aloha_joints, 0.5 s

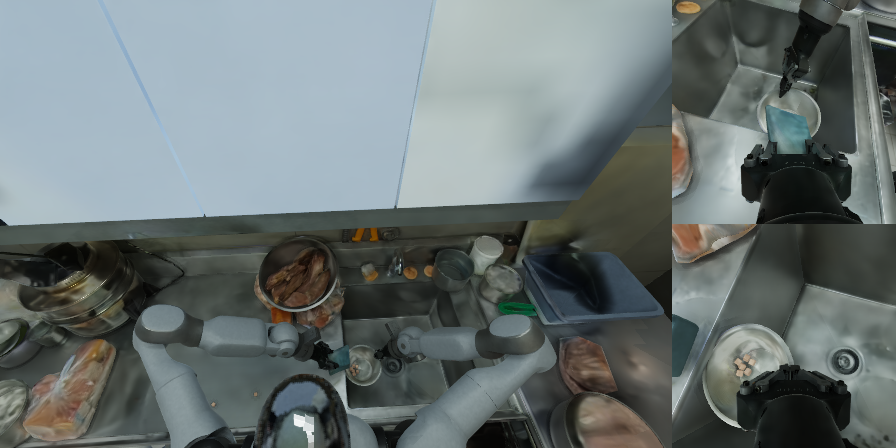R joints 49 36 -130 117 117 -16 11, 358 -219 316, 19 31 -93, 38 -90 -22, 2. L joints 147 52 -83 -119 -93 24 -1, 316 -65 407, 1 -59 -80, -97 -21 14, 39. Camera -65 -51 1569, 68 -3 -73, -5 -100 -1
[2.561, 0.914, -1.445, -2.079, -1.625, 0.422, -0.009, 0.38, 0.849, 0.630, -2.268, 2.042, 2.040, -0.286, 0.188, 0.02]

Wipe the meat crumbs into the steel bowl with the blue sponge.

[2.316, 0.398, -1.116, -2.242, -1.228, 0.431, 0.284, 0.24, 0.909, 0.529, -2.371, 2.169, 1.954, -0.257, 0.251, 0.00]
